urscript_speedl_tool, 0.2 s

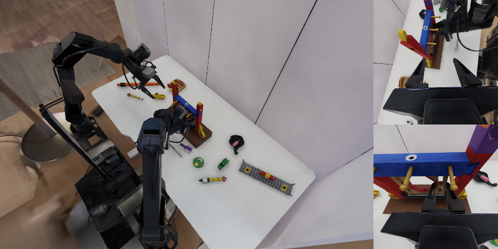R 19 779 576, 72 28 64, 66 1 -75, 25. L -137 678 656, 65 66 -37, -61 17 -77, 69. Camera 900, 0 82 57, 100 0 0

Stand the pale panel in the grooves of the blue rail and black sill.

speedl(in_tool([-0.003, -0.004, 0.001, 0.00, -0.04, 0.00]), a=5) # right
rq_move(255) # right
speedl(in_tool([0.000, 0.000, 0.000, 0.00, 0.00, 0.00]), a=5) # left
rq_move(70) # left
